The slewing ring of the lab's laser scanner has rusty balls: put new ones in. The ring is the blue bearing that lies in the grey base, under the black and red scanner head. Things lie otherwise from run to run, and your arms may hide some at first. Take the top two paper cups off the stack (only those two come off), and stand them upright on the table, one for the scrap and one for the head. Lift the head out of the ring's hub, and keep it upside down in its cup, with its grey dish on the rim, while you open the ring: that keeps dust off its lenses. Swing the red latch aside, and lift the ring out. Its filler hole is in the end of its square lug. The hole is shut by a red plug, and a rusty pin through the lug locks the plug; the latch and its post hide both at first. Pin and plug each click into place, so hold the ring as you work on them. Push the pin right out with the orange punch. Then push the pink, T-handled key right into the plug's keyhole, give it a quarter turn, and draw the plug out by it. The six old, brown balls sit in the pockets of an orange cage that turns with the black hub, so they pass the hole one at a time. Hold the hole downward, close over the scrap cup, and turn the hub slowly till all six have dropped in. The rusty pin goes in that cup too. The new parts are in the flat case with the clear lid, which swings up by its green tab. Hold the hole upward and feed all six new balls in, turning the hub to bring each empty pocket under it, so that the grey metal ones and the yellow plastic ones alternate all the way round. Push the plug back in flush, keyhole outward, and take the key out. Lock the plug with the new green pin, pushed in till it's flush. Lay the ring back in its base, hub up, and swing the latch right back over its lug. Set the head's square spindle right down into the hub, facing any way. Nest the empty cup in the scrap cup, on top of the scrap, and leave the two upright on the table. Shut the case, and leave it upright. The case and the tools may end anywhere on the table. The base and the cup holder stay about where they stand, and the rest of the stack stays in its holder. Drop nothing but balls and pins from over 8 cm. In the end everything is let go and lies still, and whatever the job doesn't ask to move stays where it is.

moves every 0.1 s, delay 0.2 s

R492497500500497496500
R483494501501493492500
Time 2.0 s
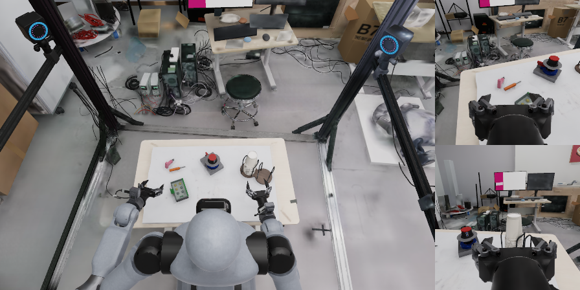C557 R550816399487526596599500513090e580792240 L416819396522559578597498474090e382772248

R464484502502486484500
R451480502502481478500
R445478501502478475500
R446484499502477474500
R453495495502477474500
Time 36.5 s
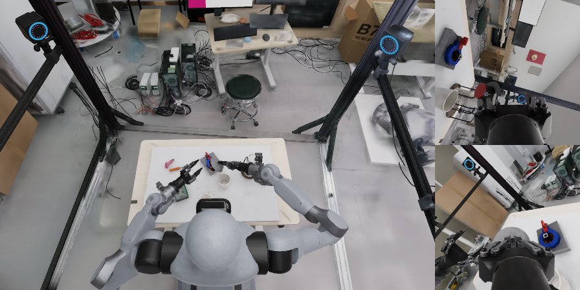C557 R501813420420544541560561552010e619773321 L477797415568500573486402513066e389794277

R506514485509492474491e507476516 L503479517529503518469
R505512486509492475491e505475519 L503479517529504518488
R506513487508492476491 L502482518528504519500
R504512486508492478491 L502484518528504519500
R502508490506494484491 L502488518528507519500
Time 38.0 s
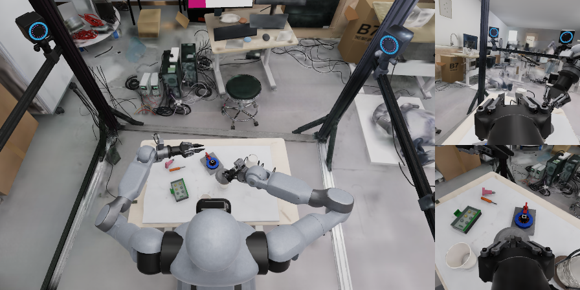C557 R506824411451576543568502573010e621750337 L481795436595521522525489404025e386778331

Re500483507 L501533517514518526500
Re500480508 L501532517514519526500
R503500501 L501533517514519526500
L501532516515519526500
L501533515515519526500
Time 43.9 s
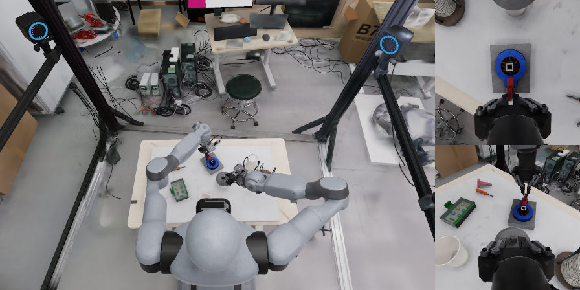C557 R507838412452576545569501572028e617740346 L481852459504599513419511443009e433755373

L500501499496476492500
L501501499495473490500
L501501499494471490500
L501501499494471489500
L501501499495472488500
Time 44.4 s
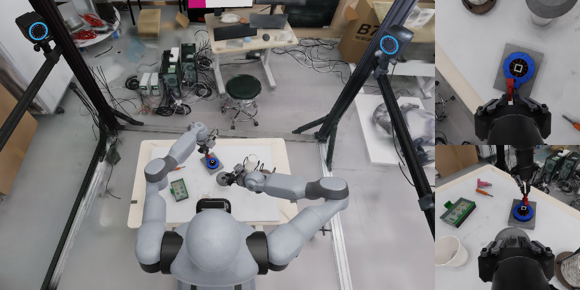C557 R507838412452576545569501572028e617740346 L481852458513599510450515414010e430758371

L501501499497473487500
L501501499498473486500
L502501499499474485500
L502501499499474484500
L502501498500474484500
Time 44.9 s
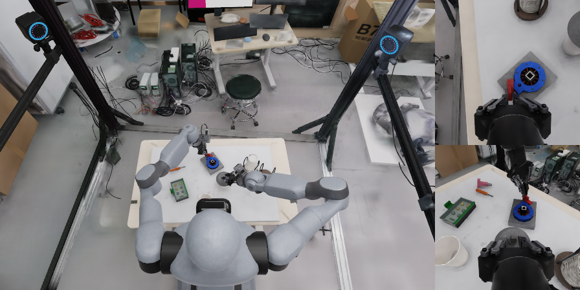C557 R507838412452576545569501572028e617740346 L481852459530594516502516401010e421765365

L502501498501474484500
L502501498501477485500
L502501497501479485500
L501501497500485489500
L501502497500490493500
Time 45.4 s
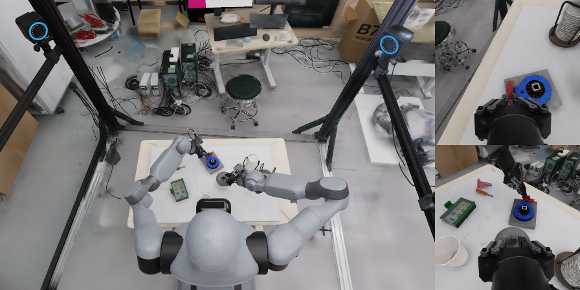C557 R507838412452576545569501572028e617740346 L482852459543583535548512413009e411778353

L501502497499495497500
L501502497
L501502498499500500516
L501501498499500500516
L501501498500500500513
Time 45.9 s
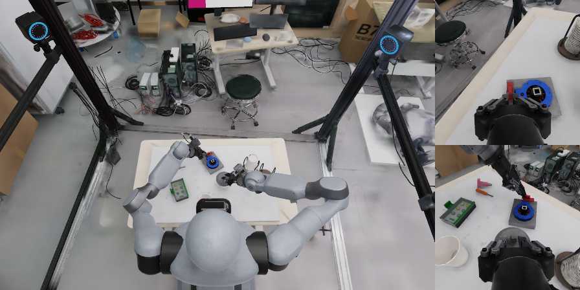C557 R507838412452576545569501572028e617740346 L482852459545580539555509417011e409784348

hold
L501501499
hold
hold
L500491499499501500500
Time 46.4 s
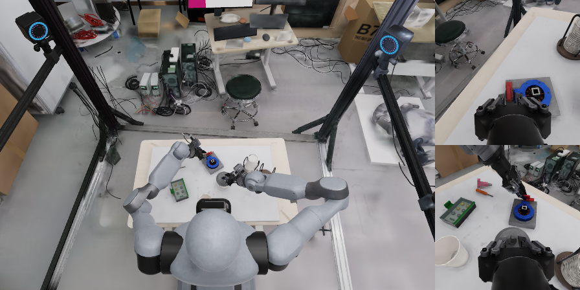C557 R507838412452576545569501572028e617740346 L482852458545580539555509417024e409782349

L500481498499502500500
L504481493498513504515
L508488485496523508515
L506495484495529512511
L506499483494531513500
L506500484494530513500
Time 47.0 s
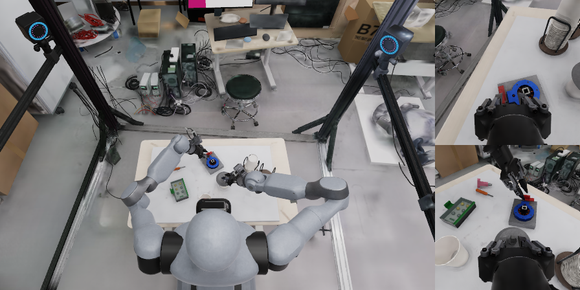C557 R507838412452576545569501572028e617740346 L485846452546586520528508404038e410773356

L505500485494527512500
L502500491496518508500
L501501495498511505500
L497502498499504503500
Le503494503
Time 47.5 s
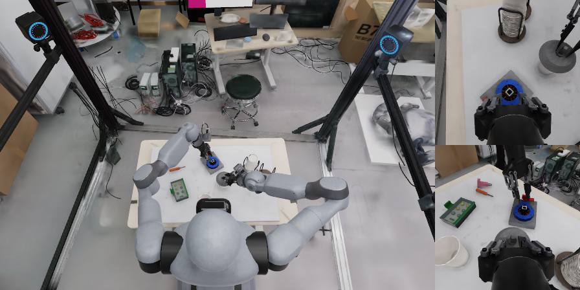C557 R507838412452576545569501572028e617740346 L488845445535594496486501401039e421761368

Le501495502
L498501500
hold
hold
hold
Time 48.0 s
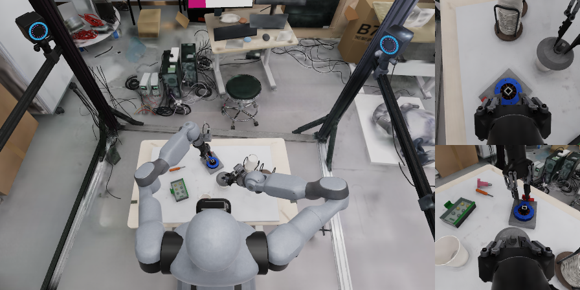C557 R507838412452576545569501572028e617740346 L488846445534594495485500401039e424760369

hold
L505512501
L509523503499501500500
L509524499
L504516499
L500508500500499500462
L501503500500500500462
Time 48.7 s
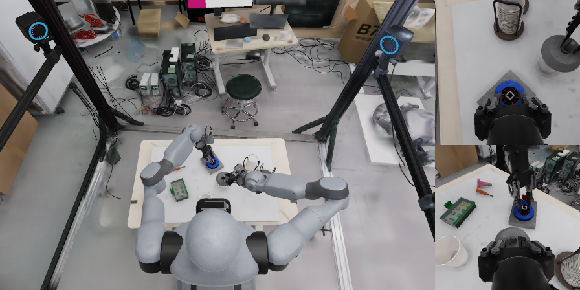C557 R507838412452576545569501572028e617740346 L491853446534594494484500401039e428761370

L501501500500500500473
L501500500500500500477e499496502
L501500500500500500477e499496502
L500500500500500500477
L500500500
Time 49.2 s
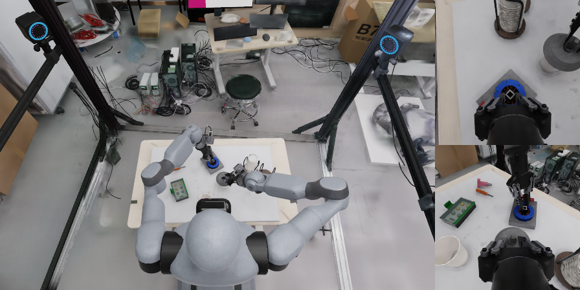C557 R507838412452576545569501572028e617740345 L491854446534594494485500401024e429761370

hold
R503495498 L500499500
R505490496 L500497500
R507477494501499500540 L500493501
R508468492502499500540 L502489501
R508456510515497495540 L502482501
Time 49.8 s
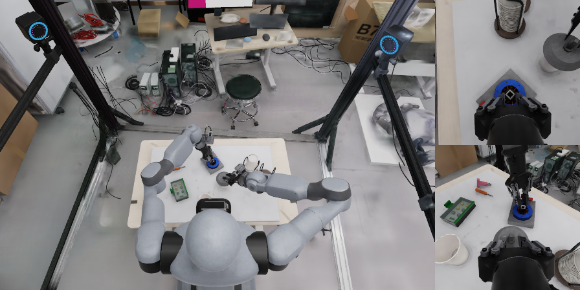C557 R509834410453576545569500572038e619738343 L491853446534594494485499401024e428760370

R506450526526495490533 L503477501
R503447530529494489521 L505471499500500499490
R504448530528494489511 L507468496499500497490e488483503
R505449531528495489500 L509470487494497491490e483488500
R506449531528495489500 L506474481489494487490
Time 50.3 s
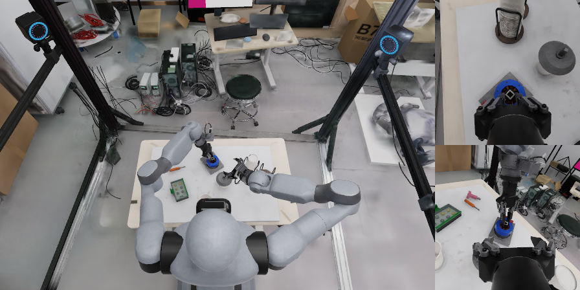C557 R514810423459558570560460569089e623733339 L493843444536593493486498401024e423758369

R506449526529496490500 L505477471483490481490
R508447524530498491500e503502495 L508477466480488476490
R508448517529499492500e503507495 L506477463480486474490
R509447514530501494500 L504476462480485474490
R510446508531502496500 L501472460481485474490e454525460
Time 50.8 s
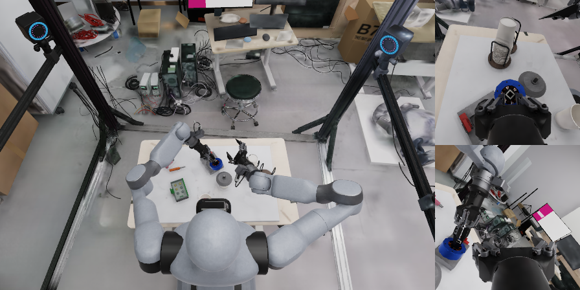C557 R517782437461520590547420538089e623731338 L497830430568570479499473404024e410762361

R510447504530503496500 L500469460482484475490e453524453
R508452498530502495500 L494468458482483476490
R506456494531501494500e497513504 L494464456482482475490
R506467488529501491500e498513502 L492463457484482477490
R505472484529502489500 L491463459486483479490
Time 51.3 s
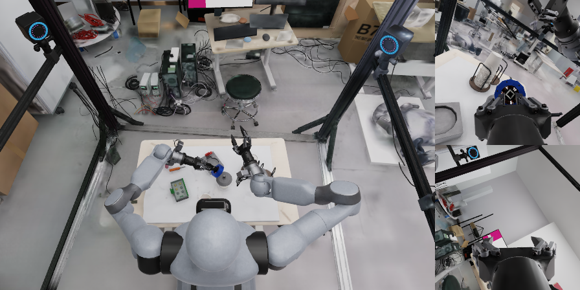C557 R521752437463468587542410485089e623734338 L495815411596526492509441420024e389774338

R502479477528500485500 L494472469491488485490e473499452
R500487473527500483500 L497481478494493490490e482494471
R501492473527500482500 L500488489498497495490
R498497473526500482500e504505492 L501495495
R497504475523500482500e505508491 L501495500
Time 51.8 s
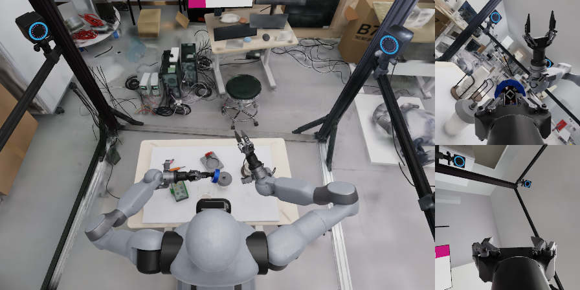C557 R521741424451438561521424439089e623737338 L492805399600503509509427432024e377777315

R498510477521500483500 L501495500
R496516480519500484500 L501495500
R494522482518501485500 L500495501e497494504
R492527484515501486500e501515495 L500496501e497494505
R491530486513500486500e502519492 L501497501
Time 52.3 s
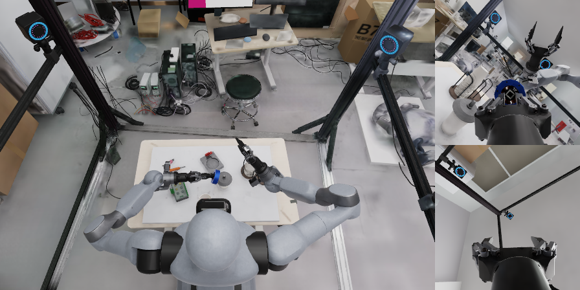C557 R519745412434435537504447415089e624739336 L492805398599503510509428432024e377777314

R494534490511502487500 L501497501
R492537492510502488500 L500496501
R488545492508501488500 L500496501
R489548494508502489500 L501496501
R489551494508502488500 L501496501
